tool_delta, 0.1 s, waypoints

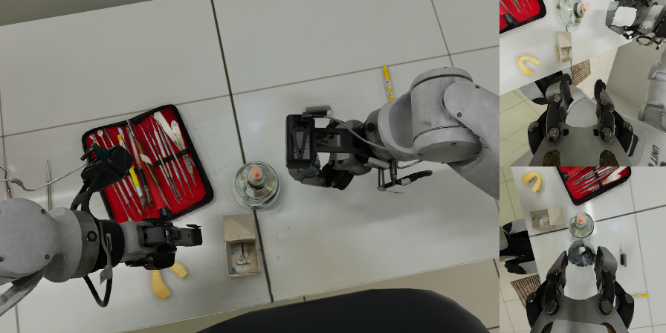R 88 840 243, -62 78 -3, 1 4 100, 51. L -90 752 111, 66 74 14, 73 -67 15, 41. Camera 967, 0 96 27, 100 0 0

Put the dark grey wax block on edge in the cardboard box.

R508470500502506497488 L499500506500500501499
